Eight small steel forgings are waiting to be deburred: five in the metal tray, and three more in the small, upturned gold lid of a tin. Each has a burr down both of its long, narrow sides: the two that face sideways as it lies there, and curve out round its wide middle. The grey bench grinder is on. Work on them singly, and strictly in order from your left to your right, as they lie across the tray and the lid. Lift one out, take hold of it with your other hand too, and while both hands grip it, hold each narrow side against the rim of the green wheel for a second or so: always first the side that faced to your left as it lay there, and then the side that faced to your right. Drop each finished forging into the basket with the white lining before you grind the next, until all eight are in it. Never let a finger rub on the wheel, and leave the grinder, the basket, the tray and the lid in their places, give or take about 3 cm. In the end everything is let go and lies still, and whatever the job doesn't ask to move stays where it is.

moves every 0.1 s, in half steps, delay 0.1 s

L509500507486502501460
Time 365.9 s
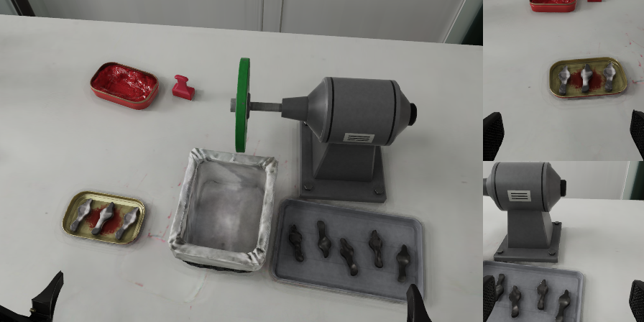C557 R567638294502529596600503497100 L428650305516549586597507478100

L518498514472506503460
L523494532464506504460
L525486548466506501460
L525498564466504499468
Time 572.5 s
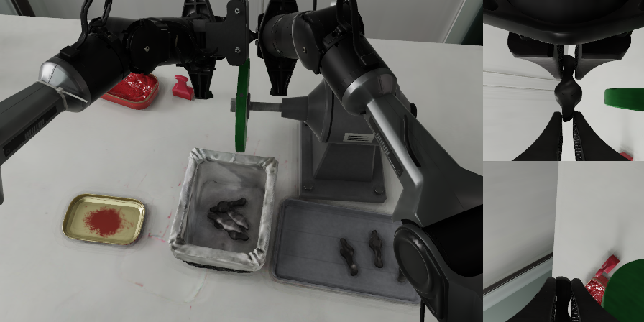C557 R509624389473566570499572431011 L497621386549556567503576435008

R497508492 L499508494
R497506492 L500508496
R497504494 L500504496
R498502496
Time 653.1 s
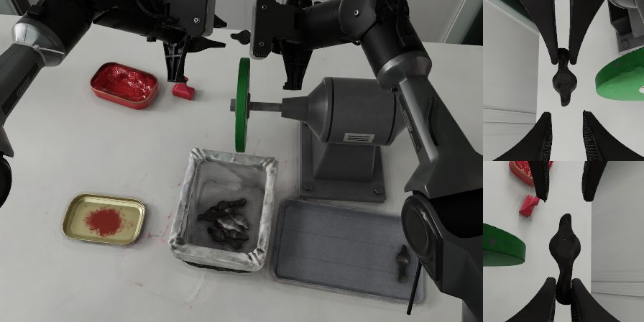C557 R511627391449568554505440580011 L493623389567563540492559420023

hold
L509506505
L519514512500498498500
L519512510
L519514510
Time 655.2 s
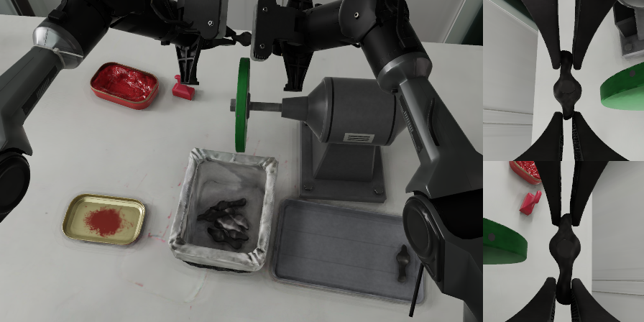C557 R512628391450568554506441580011 L497627391566563540494558419006

R497508492 L497508494
R495510488498502500490 L497510492498504498495
R495508490 L497508494
R495500492 L498500496
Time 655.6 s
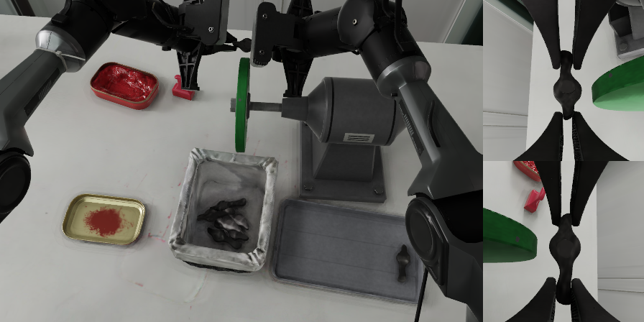C557 R512631390451569554507442581011 L497629390567564539493557418006

R495496494 L496498496
R495496494 L498498496
R495498494 L498496496
R493498495 L496498496
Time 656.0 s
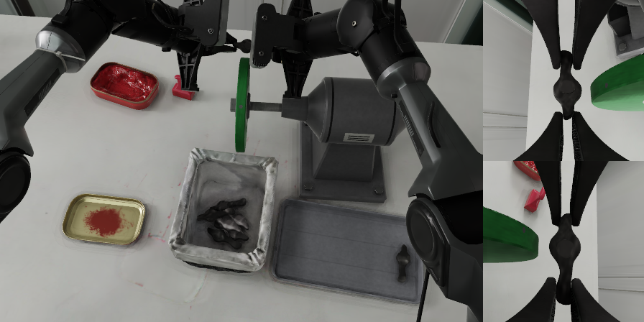C557 R512631390451569554507442581011 L497630390567563538493557418006

R493498495 L496498496
R496498496 L498498496
R496496496 L500496496
R496496496 L500496498
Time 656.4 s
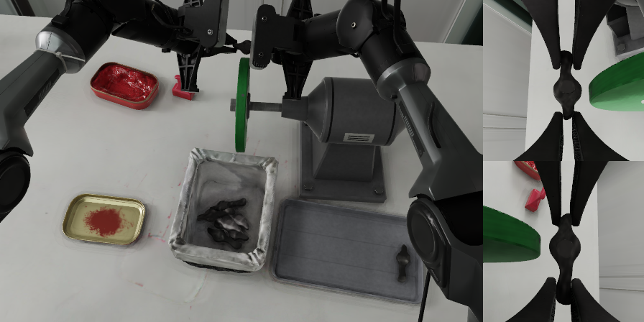C557 R512631390451569554507442581011 L497630390568563538492557418006

R496496496 L500496498
R496496498 L500496498
R496496500 L500496498
R496496500
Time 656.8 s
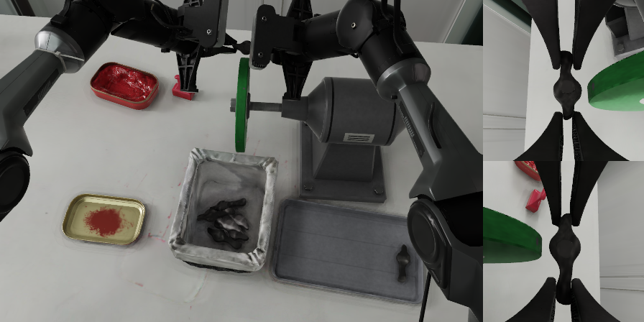C557 R512631389451569554508442581011 L497630390568563537492557418006

R498496500
hold
hold
hold
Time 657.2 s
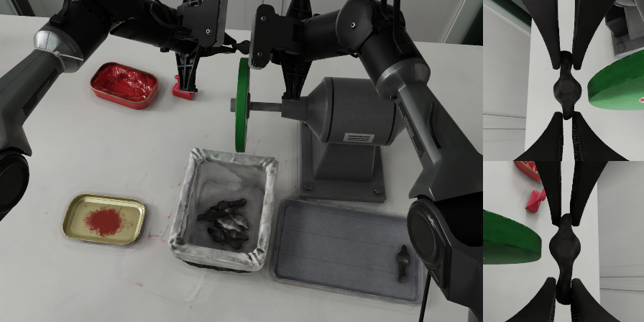C557 R511631389451569554508442581011 L497630390568563538492557418006

hold
hold
hold
hold
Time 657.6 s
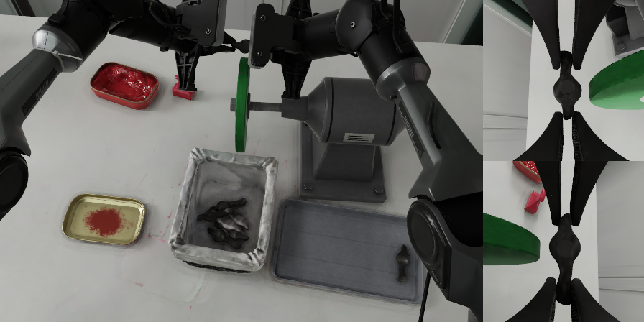C557 R511630389451568554508442581011 L497629390568563538492557419006

hold
hold
hold
hold
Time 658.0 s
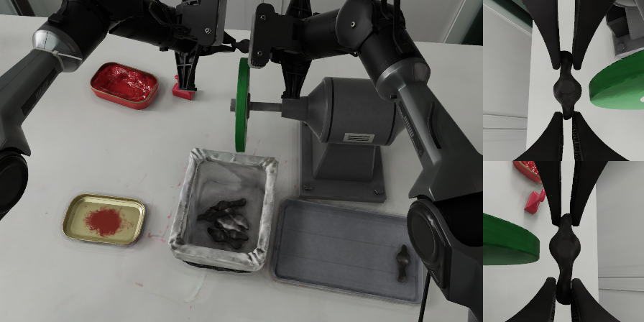C557 R511630389451568554508442581011 L497629390568563538492557419006

hold
R499506494 L500504496
R497508488 L499508490
R499508488 L499508490
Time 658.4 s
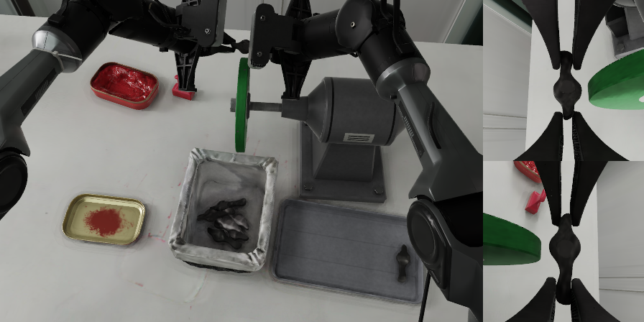C557 R511631389451569553508442581011 L497630389568563537492557418006

R499506492 L499504494
hold
hold
R500504498 L502504500
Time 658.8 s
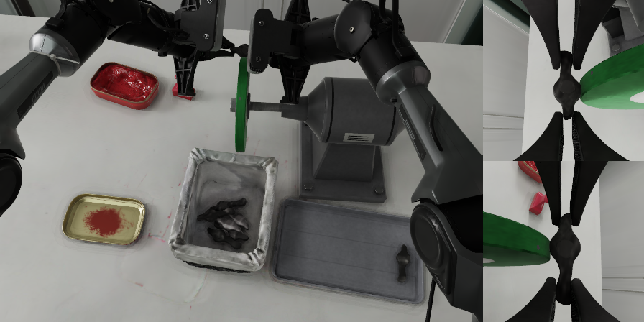C557 R511631388451569554507442581011 L496630388568563537492557418006

R500504498
R500504498
R500504498
R500504498
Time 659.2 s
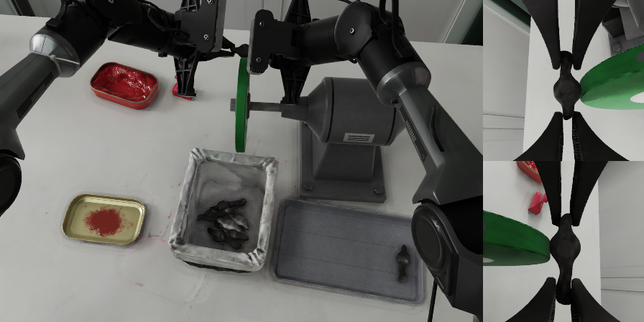C557 R511631388451568554508441581011 L496630388568563538492558419006

R500504498
R500504498
R500504498 L500504498
R500504498
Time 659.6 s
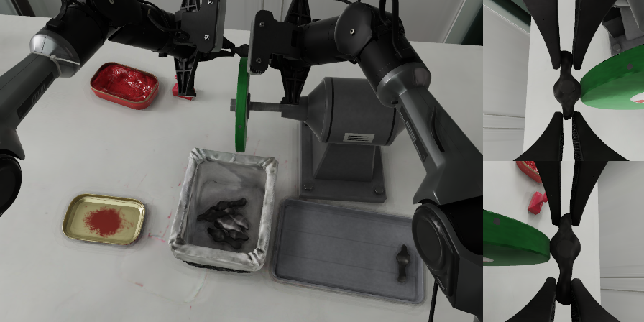C557 R511631388451568555508441580011 L497630388568563538492558419006

R500504496
R500504496
R500504498
R500504498 L500504498
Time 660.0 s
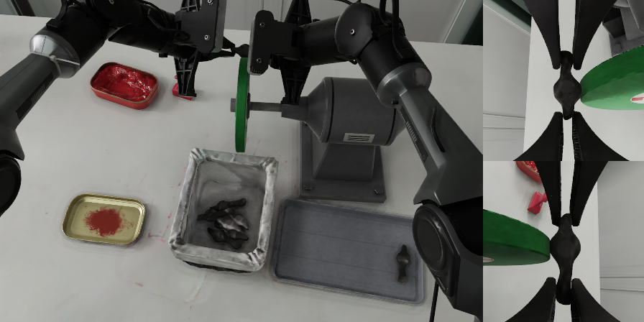C557 R511631388451568555508441580011 L497630388568563538492558419006

R500504498 L500504498
R501498506 L501498506
R499492514 L501492512
R499474510496500500490 L501474510496500500495
